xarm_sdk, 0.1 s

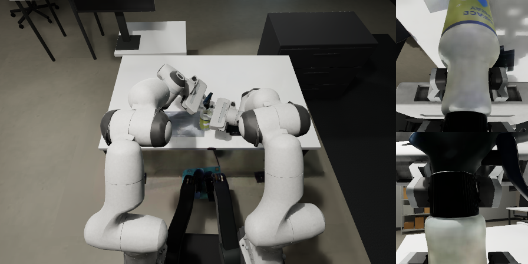R 628 -52 150, 32 95 1, 95 -32 -1, 43. L 629 -42 203, -28 -74 -61, 94 -34 -1, 33. Camera -161 41 1122, 56 -3 -83, -5 -100 1
right.set_servo_cartesian([628.0, -52.4, 150.3, -48.2, -89.3, -60.7])
right.set_gripper_position(469)
left.set_servo_cartesian([628.9, -42.4, 203.0, -178.9, 52.7, 70.8])
left.set_gripper_position(363)

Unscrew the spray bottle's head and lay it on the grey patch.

right.set_servo_cartesian([624.3, -51.1, 150.2, -157.9, -89.8, 45.1])
right.set_gripper_position(0)
left.set_servo_cartesian([624.3, -40.2, 203.3, -179.2, 52.2, 83.0])
left.set_gripper_position(0)
